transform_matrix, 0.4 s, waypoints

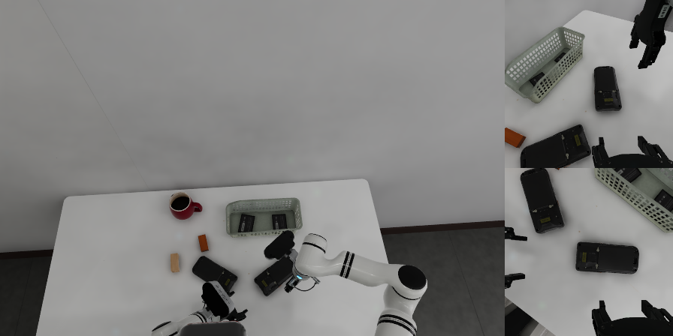R 301 -163 129, 0 0 -100, 65 -76 0, 61. L 243 26 101, 34 -46 -82, -81 -59 0, 61. Camera 71 -19 1275, 49 -1 -87, -3 -100 0
right matrix: 0.757 0.654 0.005 0.301 0.654 -0.757 0.003 -0.163 0.005 0.001 -1.000 0.129; gripper: 0.061
left matrix: 0.483 -0.805 0.344 0.243 -0.658 -0.593 -0.464 0.026 0.577 -0.003 -0.816 0.101; gripper: 0.061

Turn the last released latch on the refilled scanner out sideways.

done
